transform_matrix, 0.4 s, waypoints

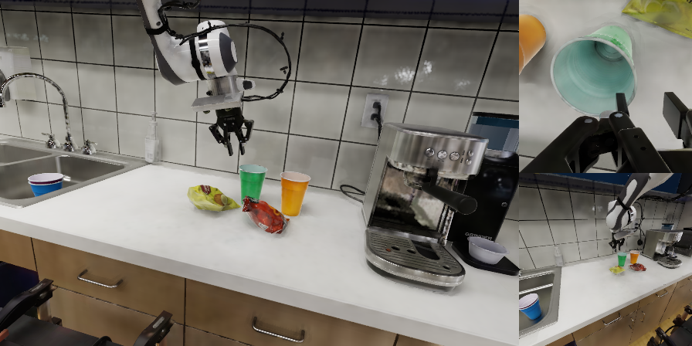R 712 -59 166, 17 -22 -96, 3 98 -22, 34. Camera -29 -272 329, 94 17 -28, 21 -97 10
matrix: -0.985 0.030 0.168 0.712 -0.008 0.976 -0.218 -0.059 -0.170 -0.216 -0.961 0.166; gripper: 0.034

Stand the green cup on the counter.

matrix: -0.985 0.029 0.168 0.720 -0.008 0.976 -0.216 -0.071 -0.170 -0.214 -0.962 0.117; gripper: 0.040
